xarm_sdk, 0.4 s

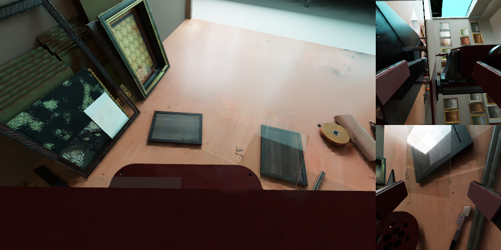R 224 -589 106, 68 20 -70, -43 -67 -61, 92. L 67 368 364, 19 -98 6, -5 5 100, 91. Base. Camera 95 0 908, 56 -1 -83, 1 -100 1
right.set_servo_cartesian([223.6, -589.1, 106.1, -139.2, -21.9, -50.7])
right.set_gripper_position(850)
left.set_servo_cartesian([67.1, 368.4, 363.6, 86.6, -2.3, 11.0])
left.set_gripper_position(845)
base.move(0.0, 0.0, 0.0)

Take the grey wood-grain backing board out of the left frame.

right.set_servo_cartesian([223.8, -589.2, 106.2, -139.2, -21.9, -50.7])
right.set_gripper_position(847)
left.set_servo_cartesian([104.8, 363.3, 364.5, 88.1, -11.6, -5.5])
left.set_gripper_position(850)
